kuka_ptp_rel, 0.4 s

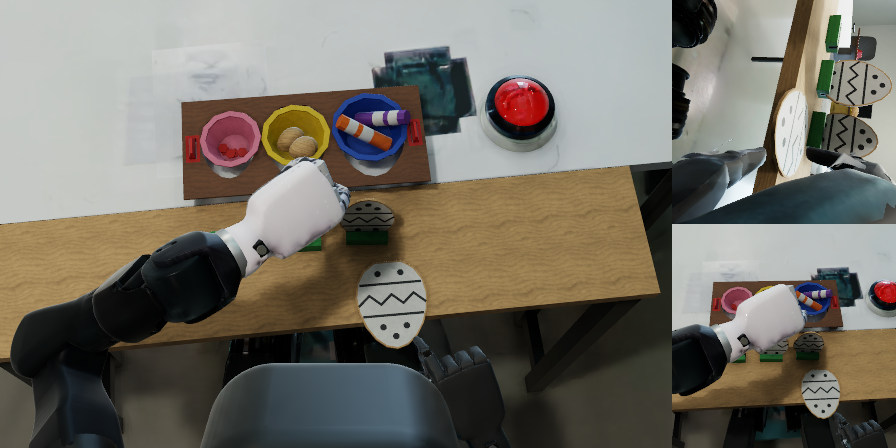R joints 10 -18 29 2 -81 0 -57, 315 -112 18, 71 61 -35, 27 23 94, 29, tips -30 103 171, -36 153 184, -33 98 111, -53 109 113, -68 107 107. L joints -57 28 -28 -30 58 -21 -56, 427 37 264, 57 24 -79, 46 -88 7, 48, tips -27 122 120, -20 198 118, -5 129 78, 15 132 75, 29 136 74. Camera 20 3 1215, 37 0 -93, 0 -100 0

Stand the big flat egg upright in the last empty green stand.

R: PTP_REL {A1 -3.13, A2 3.23, A3 0.25, A4 5.31, A5 -1.14, A6 0.05, A7 -0.73}
R: GRIP(33.9)
L: PTP_REL {A1 -0.05, A2 0.11, A3 0.10, A4 0.25, A5 -0.51, A6 -0.08, A7 0.21}
L: GRIP(52.4)
